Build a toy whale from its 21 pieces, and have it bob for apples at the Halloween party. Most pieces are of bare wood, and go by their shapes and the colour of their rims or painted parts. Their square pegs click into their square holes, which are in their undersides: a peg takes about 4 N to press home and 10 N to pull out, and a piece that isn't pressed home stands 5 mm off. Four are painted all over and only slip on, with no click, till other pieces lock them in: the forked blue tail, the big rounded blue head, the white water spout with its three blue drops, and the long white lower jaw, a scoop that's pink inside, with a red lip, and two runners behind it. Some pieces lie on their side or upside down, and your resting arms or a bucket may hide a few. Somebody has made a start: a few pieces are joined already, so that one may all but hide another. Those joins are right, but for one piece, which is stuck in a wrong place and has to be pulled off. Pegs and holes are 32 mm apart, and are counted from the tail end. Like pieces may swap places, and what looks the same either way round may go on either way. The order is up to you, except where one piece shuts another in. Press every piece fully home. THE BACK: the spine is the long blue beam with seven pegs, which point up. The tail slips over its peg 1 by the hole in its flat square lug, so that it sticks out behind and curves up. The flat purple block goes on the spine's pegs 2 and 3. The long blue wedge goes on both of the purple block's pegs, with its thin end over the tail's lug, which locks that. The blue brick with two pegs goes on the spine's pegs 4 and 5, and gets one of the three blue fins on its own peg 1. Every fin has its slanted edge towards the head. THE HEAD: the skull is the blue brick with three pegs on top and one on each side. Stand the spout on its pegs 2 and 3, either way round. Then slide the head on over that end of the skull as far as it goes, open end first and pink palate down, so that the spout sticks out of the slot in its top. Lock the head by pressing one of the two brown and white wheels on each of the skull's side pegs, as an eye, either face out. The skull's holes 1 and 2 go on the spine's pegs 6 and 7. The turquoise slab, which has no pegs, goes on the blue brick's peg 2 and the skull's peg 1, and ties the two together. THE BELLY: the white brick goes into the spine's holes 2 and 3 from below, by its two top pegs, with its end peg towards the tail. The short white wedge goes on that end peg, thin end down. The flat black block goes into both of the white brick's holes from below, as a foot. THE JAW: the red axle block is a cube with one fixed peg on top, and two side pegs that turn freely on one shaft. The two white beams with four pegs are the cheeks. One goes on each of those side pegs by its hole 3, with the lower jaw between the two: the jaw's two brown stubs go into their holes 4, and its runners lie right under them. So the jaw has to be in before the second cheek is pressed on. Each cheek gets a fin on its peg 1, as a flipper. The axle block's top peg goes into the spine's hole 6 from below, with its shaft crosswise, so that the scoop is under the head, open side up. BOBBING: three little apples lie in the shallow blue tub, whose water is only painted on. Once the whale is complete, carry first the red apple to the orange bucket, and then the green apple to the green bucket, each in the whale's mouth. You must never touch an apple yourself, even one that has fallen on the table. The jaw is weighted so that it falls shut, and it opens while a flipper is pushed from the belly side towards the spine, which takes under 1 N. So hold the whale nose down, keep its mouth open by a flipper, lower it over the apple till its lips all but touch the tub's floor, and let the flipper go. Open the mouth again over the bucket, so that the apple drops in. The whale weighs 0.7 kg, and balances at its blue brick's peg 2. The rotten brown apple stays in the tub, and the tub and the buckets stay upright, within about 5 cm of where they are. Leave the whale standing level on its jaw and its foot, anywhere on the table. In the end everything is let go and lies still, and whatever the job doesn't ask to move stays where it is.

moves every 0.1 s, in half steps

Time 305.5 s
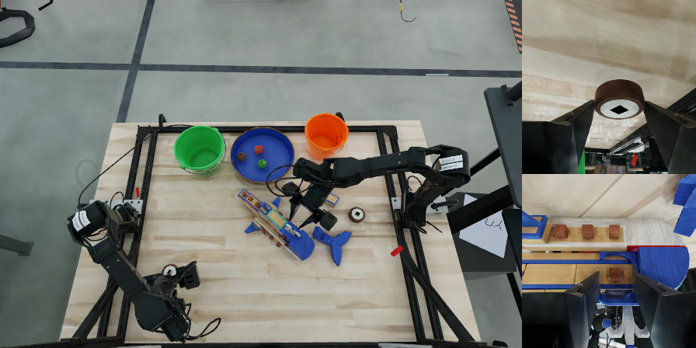C564 R518737318452571449575502434033 L424744285489586550403502474051

R496504498
R495504496
R495506496
R495506496
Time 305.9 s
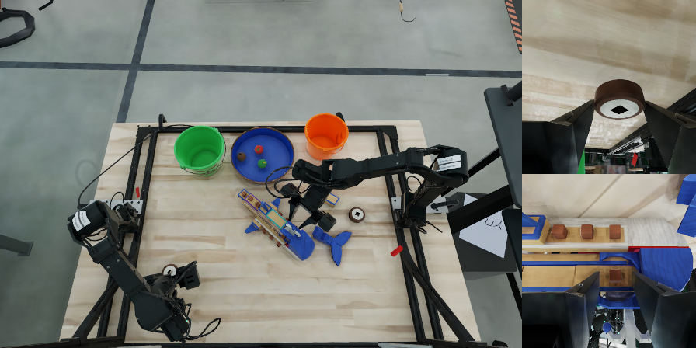C564 R517738317452571449575502434033 L424744285489586550403502474051

R495508496
R495506496
R498504497500502500467
R499500498500500500467
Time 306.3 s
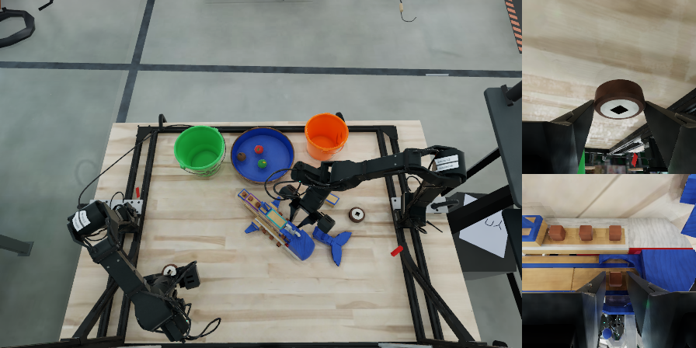C564 R516739316452571449574502433017 L424744285489586550403502474051

R499500503500500500480
R498500501500500500487
R500500500500500500487
R500498500500500500487
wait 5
L503502501499498498490
L511504498497492490490
